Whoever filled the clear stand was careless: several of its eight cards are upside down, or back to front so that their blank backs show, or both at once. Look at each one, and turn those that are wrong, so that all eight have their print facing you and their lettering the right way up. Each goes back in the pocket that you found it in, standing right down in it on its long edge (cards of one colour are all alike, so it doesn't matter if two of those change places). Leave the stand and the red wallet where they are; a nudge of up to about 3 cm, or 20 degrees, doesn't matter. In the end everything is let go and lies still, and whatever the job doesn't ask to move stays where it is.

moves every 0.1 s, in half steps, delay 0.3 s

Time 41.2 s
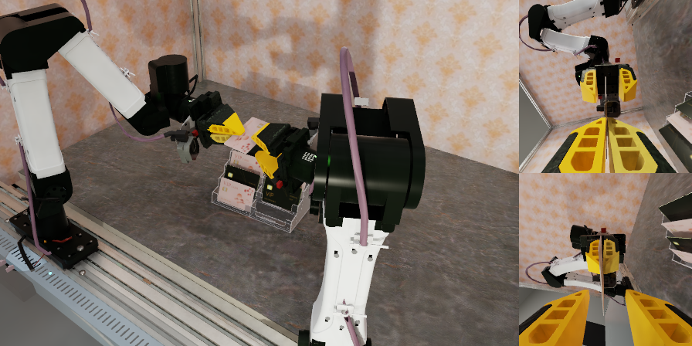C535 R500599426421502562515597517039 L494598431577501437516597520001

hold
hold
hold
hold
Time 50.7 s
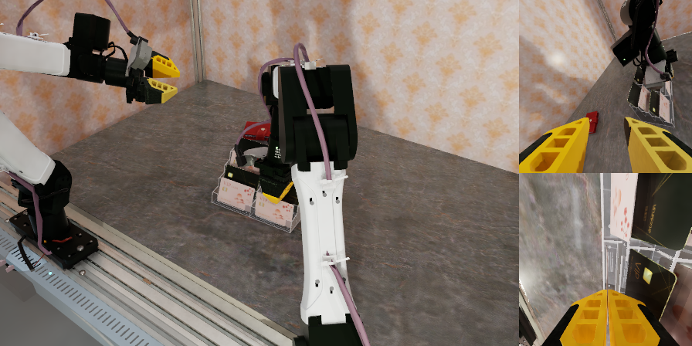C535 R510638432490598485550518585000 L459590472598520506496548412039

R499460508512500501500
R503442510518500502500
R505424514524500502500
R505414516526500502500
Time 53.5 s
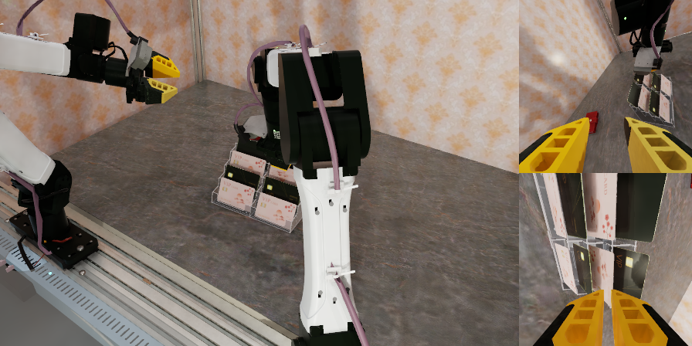C535 R516623444513595529548469582007 L459590472598520506496548412039

hold
R500504498
R500504498
R500504498
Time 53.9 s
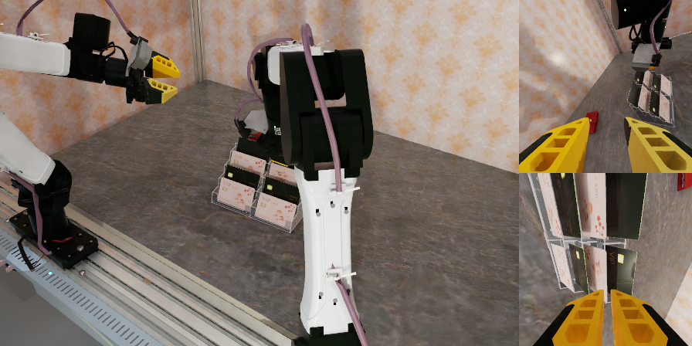C535 R516620445514594532549466580007 L459590472598520506496548412039

hold
hold
R500514502496500500517
R502524504494500499517
R501530506492500499509
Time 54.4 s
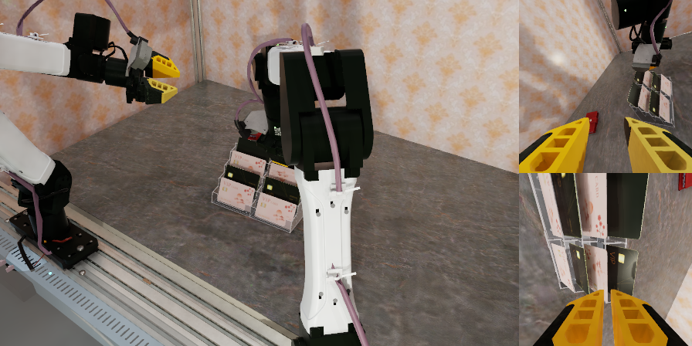C535 R516621444514594532549466580007 L459590472598520506496548412039

R501536506490500499500
R502542504490500499500
R502546504488500499500
R502544504488500499500
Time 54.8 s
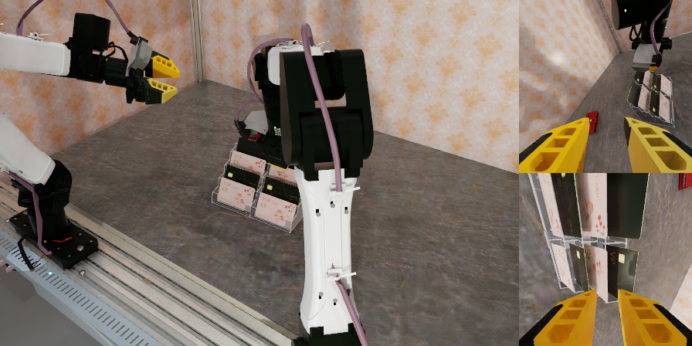C535 R516621444514594532549466580023 L459590472598520506496548412039

R502546504488500499500
R502546504488500499500
R502538504490500499500
R502534504492500499500
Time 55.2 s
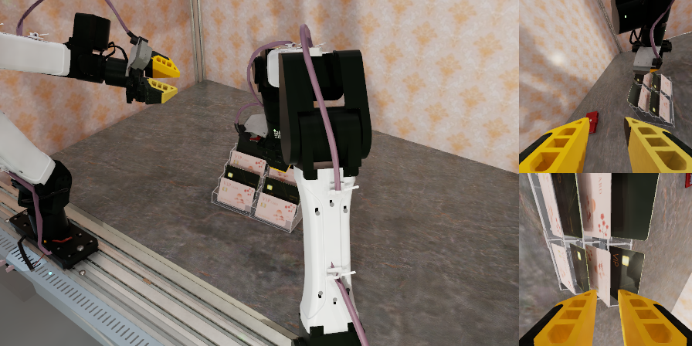C535 R516623444514594530549467581023 L459590472598520506496548412039

R502530504492500499500
R502530504492500499500
R502528504492500499500
R502530504492500499500
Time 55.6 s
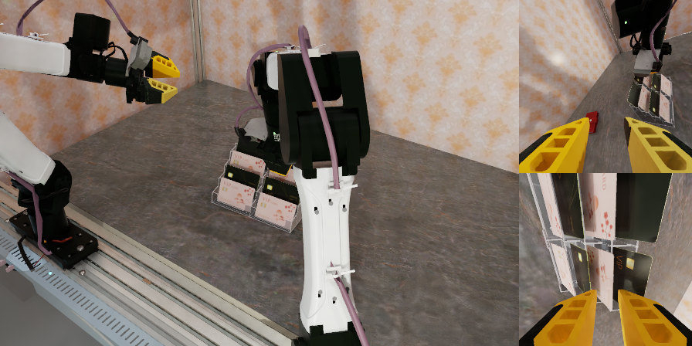C535 R516625444514595528549468581023 L459590472598520506496548412039

R502524504494500499500
R500510504
R500496504
R500492504
R500494502
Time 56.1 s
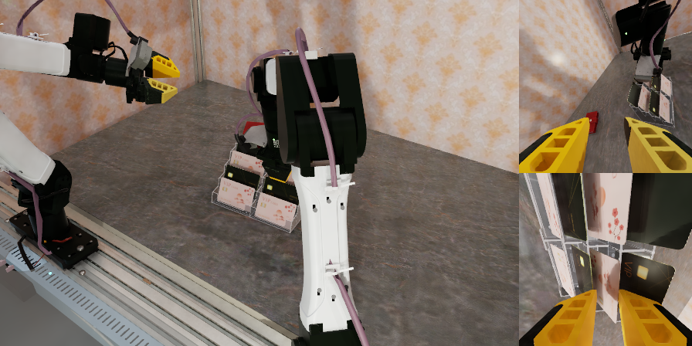C535 R516629444515596524549471583023 L459590472598520506496548412039

hold
hold
hold
hold
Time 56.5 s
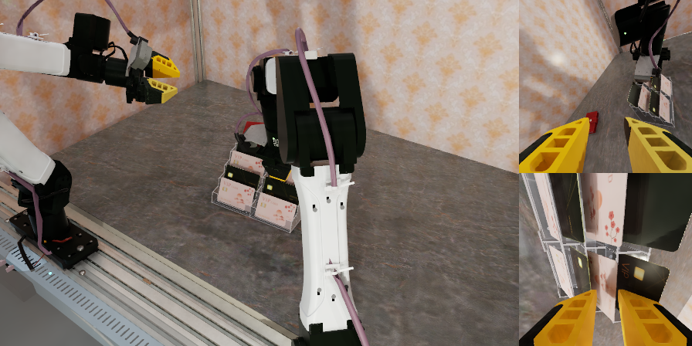C535 R516629445515596525549471582023 L459590472598520506496548412039

R500502498
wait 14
R500504498
R500506498
R500506498
R500504498
hold
hold
hold
hold
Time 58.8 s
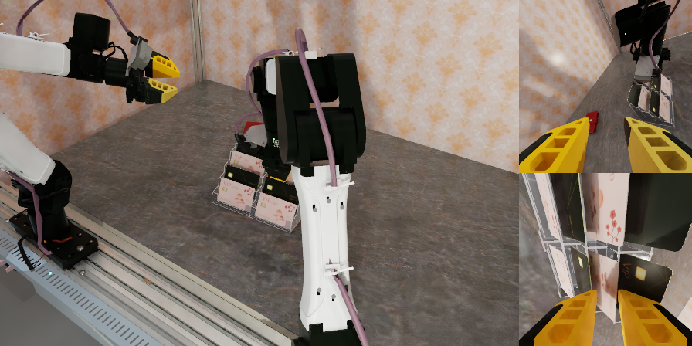C535 R516629444515596525549471583023 L459590472598520506496548412039

hold
hold
R493502489493500505495
R488506479489500509495
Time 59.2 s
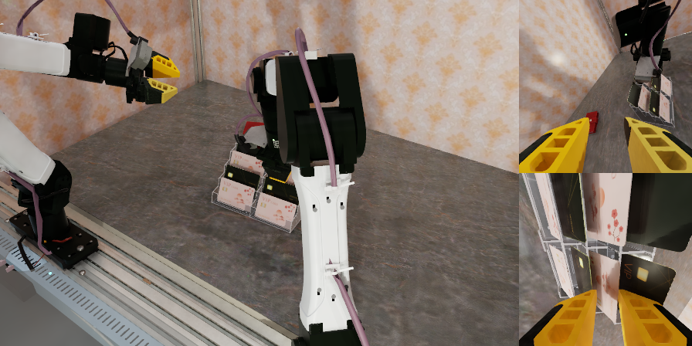C535 R516629444515596525549471583023 L459590472598520506496548412039

R485508471485500511494
R481508468483500513494
R485506469483500511494
R488504475487500509495
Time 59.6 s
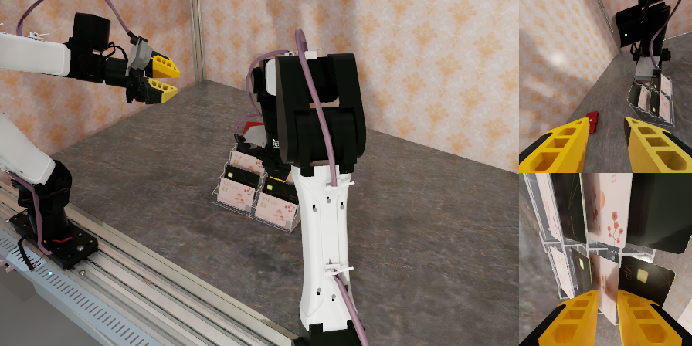C535 R515630444514596525549472583018 L459590472598520506496548412039

R493502483490502505495
R495502486492502503495
R497500488494502503495
R497500490494502503500
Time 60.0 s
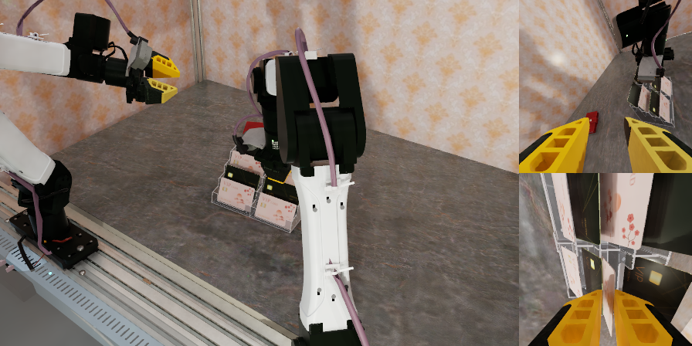C535 R514630442510597521549477584010 L459590472598520506496548412039

R497500492 L502500496492504499500
R497500494 L503500494486508499500
R498484498502502502500 L505498486480510498500
R500468504508502501500 L506498474474514498500
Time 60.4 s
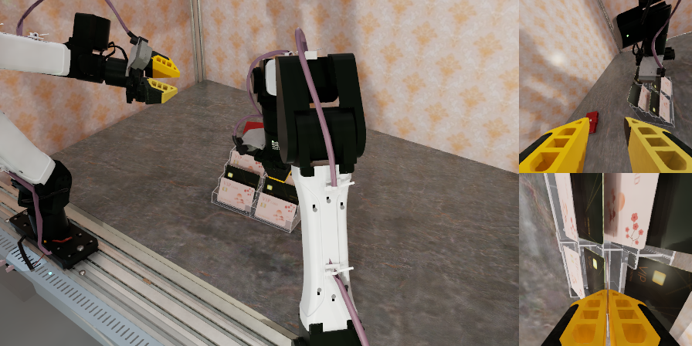C535 R514630441509598520549478584001 L459590472598520506496548412039

R500442504516500501500 L509500463468516495500
R499414506524500502500 L512500455464518495500
R499392506531500511500 L517498447462518495500
R499380506534502519500 L519498439460518496500
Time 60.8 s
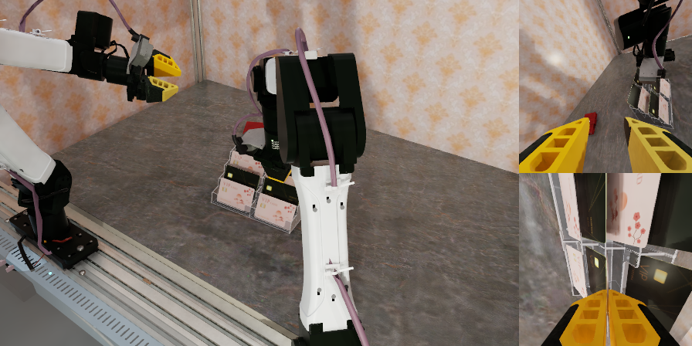C535 R514630441509598518550480584001 L460590473598520503494545411039

R496396504531502535500 L522498432460520496500
R498420502524502544500 L521498428462520497500
R492438499521502552500 L519498421464518495500
R482448494519498554500 L521498422464518495500
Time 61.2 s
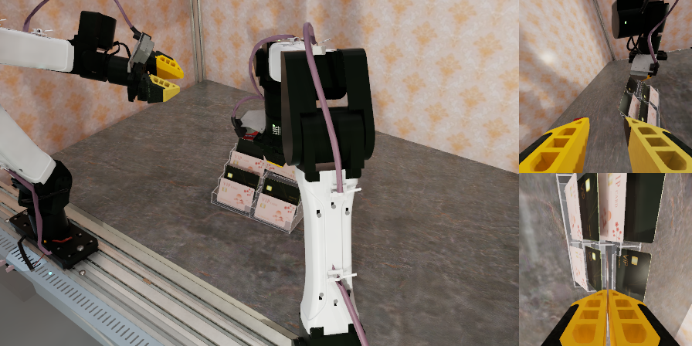C535 R512618440503596528551475582001 L462589469598518496490533406039

R472446496521498558500 L521496422466518495500
R468436501527498559500 L523492424468518495500
R468432501529498561500 L521492426468516495500
R466430501531498561500 L521492426468514497500
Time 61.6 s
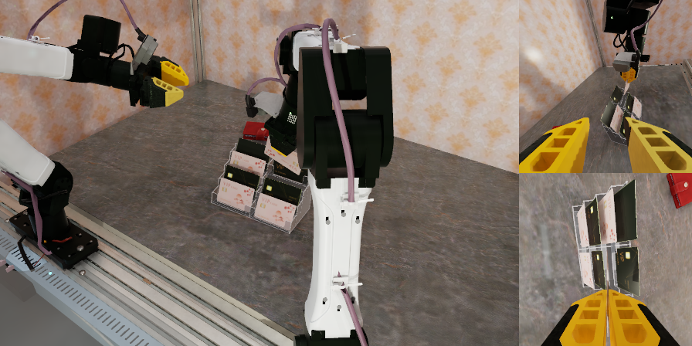C535 R513611438482593532558484580001 L465588460598515487484520403039

R464430501531498561500 L520492430468512497500
R464430501531498561500 L522494436470510497500
R464428501533498561500 L521496442470508499500
R466428501533500561500 L521496446470506499500
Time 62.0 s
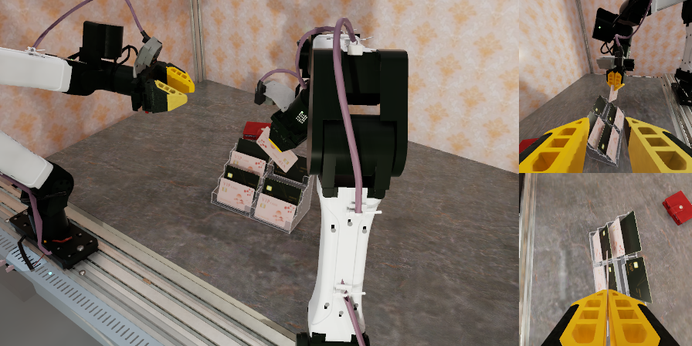C535 R510606435457583537563498578001 L469586449597510476475508403039

R468428499533500559500 L521494448470506497500
R468426499535500559500 L519494449472506498500
R472426501535498559500 L516494453472504498500
R476426502535498555500 L516492461474504498500
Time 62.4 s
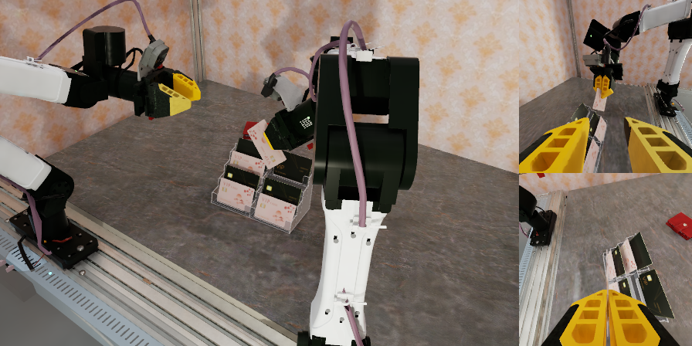C535 R505602432437565542564512576001 L473585439594506467468495406039

R483430507534498543500 L510496473478500498500
R486432505535498539500 L508498477480500498500
R490434503535498537500 L508502481480500498500
R492438499533498535500 L508506479480502498500
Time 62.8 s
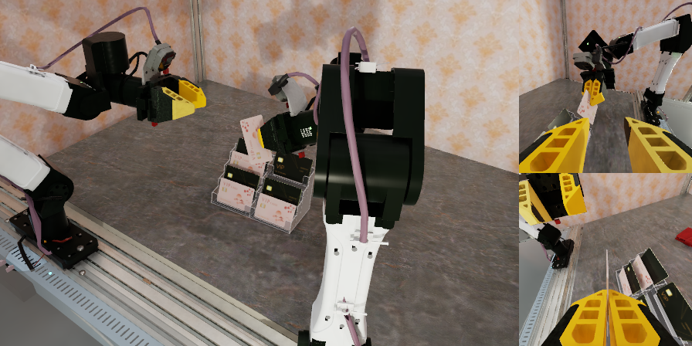C535 R501599430423544547561526575001 L475584432592501461462485409039

R496440500532498525500 L507508487484500501500
R496436500534500529500 L507508487482502500500
R496436498535500533500 L505506484480502500500
R497442494533500531500 L505508484480504500500
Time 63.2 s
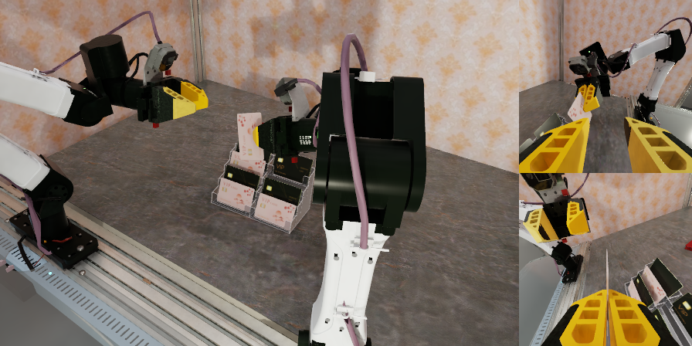C535 R499597430417527549556535575001 L477583429591497459459479411039

R498438496537500537500 L503508486478504500500
R500444498536502543500 L503504488476506498500
R502458496531502535500 L501506490480504498500
R503456490528502523500 L499504490486502499500
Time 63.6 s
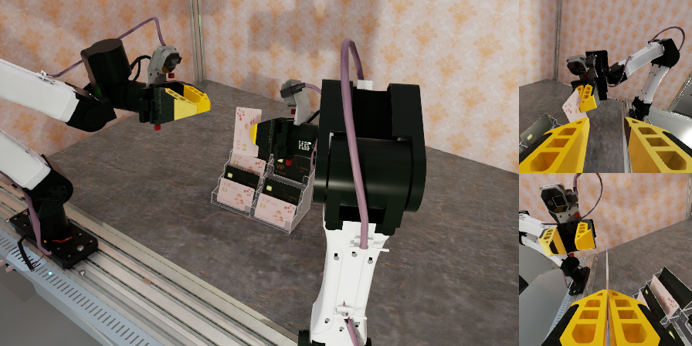C535 R498594430415511551551539576001 L478583427590493457457473414039

R501450486529502513500 L495498488492500497500
R501450486528502504500 L497502490494500499500
R501464488524504502500 L497506490
R503474490520504500500 L497508492
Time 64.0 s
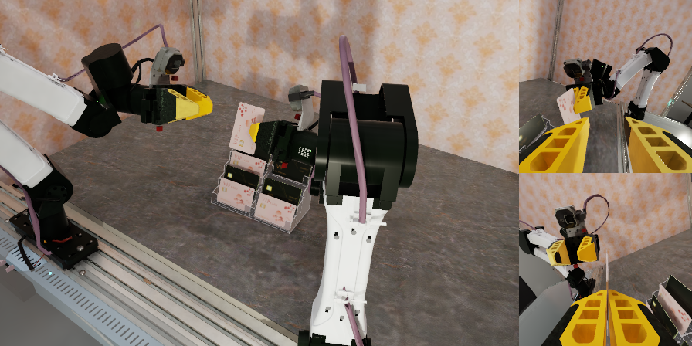C535 R498594431414496552545545577001 L478583427589490456455467417039

R503480492516504499500 L499508494
R503484492514504499500
R503486494512504499500
R502488496510504499500 L498496500
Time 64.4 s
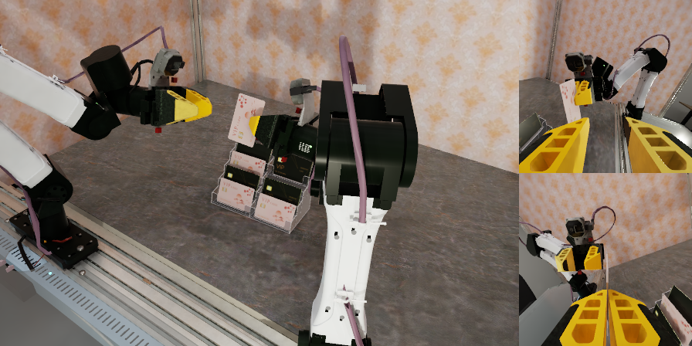C535 R497590430414492551544541580001 L478583426589489455454465418039

R502488500508504499500
R504492502
R502494502
R502494502
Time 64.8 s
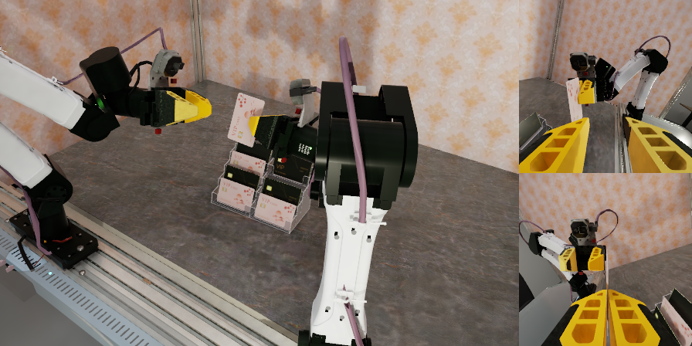C535 R497589429414490551544538582001 L478583426589489456455465418039

R502496502
R502496500
hold
hold
